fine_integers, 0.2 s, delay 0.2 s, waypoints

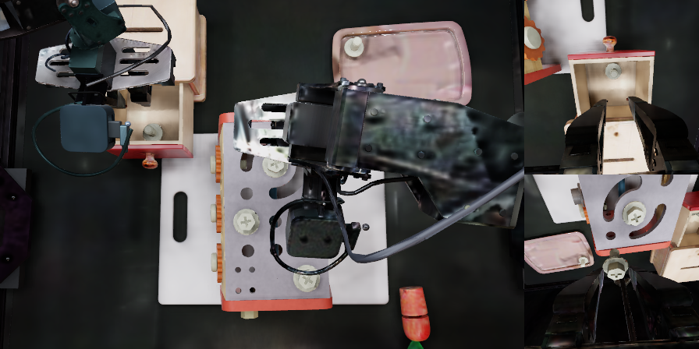R 115 -40 234, 25 3 -97, 3 100 4, 30. L 167 183 131, -21 -1 -98, -1 100 -1, 22. Camera 1 4 698, 12 1 -99, 0 -100 -1
11450,-4026,23353,572,28836,568,3000,16689,18291,13140,150,-29335,143,2236

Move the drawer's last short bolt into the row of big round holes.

10987,-3879,21738,299,28841,294,0,16538,18461,13031,221,-29232,69,2214
